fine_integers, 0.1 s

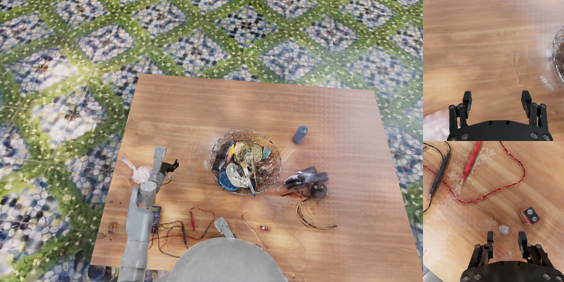R 267 -30 79, 41 34 -85, 63 -78 -1, 35. L 571 246 188, 82 -10 -57, -12 -99 0, 69. Camera 66 37 1327, 48 1 -88, 7 -100 3
26749,-2955,7874,-26883,-9506,-7624,3450,57105,24556,18805,27252,-1703,14369,6940

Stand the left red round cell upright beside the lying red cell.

27345,-2440,5692,-26856,-9538,-7634,3574,57105,24556,18805,27252,-1703,14369,6940
